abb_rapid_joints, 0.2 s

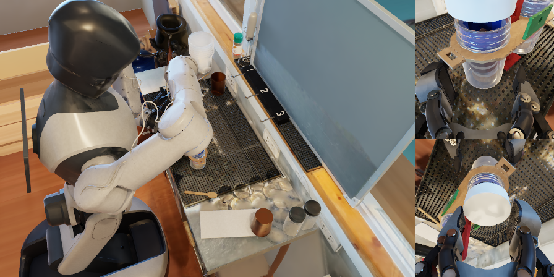R joints 44 -88 -22 -92 16 -48 66, 327 49 138, 1 -1 -100, 77 63 1, 59. L joints 0 -33 55 -133 17 39 45, 305 68 48, 70 -70 -13, -70 -71 1, 78. Camera 106 -749 1082, 22 58 -78, 93 -36 0
T_ROB_R: MoveAbsJ [44.2,-87.8,-22.0,-92.2,16.3,-48.2,66.3], vmax, fine, tool0;
T_ROB_R: g_MoveTo 59.0;
T_ROB_L: MoveAbsJ [-0.2,-32.9,54.9,-133.0,17.1,39.3,44.9], vmax, fine, tool0;
T_ROB_L: g_MoveTo 77.9;

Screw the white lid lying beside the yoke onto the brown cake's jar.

T_ROB_R: MoveAbsJ [43.3,-88.3,-22.4,-92.7,15.1,-47.2,65.9], vmax, fine, tool0;
T_ROB_R: g_MoveTo 18.0;
T_ROB_L: MoveAbsJ [0.7,-35.4,52.3,-131.3,15.0,39.7,44.5], vmax, fine, tool0;
T_ROB_L: g_MoveTo 77.7;
